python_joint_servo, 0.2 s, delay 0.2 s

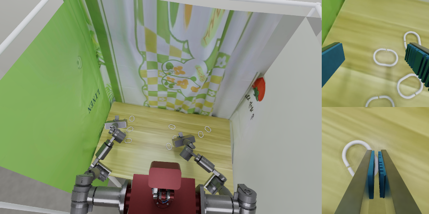R joints 132 -97 34 75 11 -77 -142, 485 -103 16, 52 19 -83, 34 -94 0, 4. L joints -110 -83 121 -103 9 86 -41, 562 360 83, 63 10 -77, 17 -99 1, 74. Camera -97 14 1341, 54 3 -84, 7 -100 1
right.servo_j([2.309, -1.697, 0.592, 1.301, 0.185, -1.350, -2.482])
right.gripper.move(0.004)
left.servo_j([-1.919, -1.441, 2.116, -1.799, 0.157, 1.502, -0.711])
left.gripper.move(0.074)

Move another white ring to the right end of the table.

right.servo_j([2.324, -1.689, 0.588, 1.327, 0.204, -1.381, -2.477])
right.gripper.move(0.000)
